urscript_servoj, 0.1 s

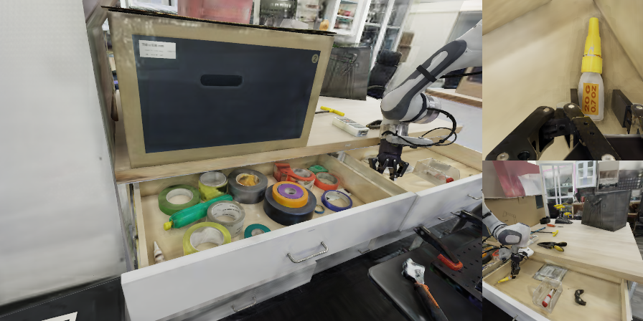R joints -30 40 12 -117 -4 131 13, 443 -120 -131, -38 22 -90, 50 87 1, 40. Camera 33 704 313, 78 -41 -48, -42 -90 9
servoj([-0.5304, 0.7022, 0.2109, -2.0425, -0.0680, 2.2938, 0.2285])
rq_move(139)

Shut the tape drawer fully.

servoj([-0.5451, 0.6226, 0.2221, -2.0988, -0.0577, 2.2725, 0.2182])
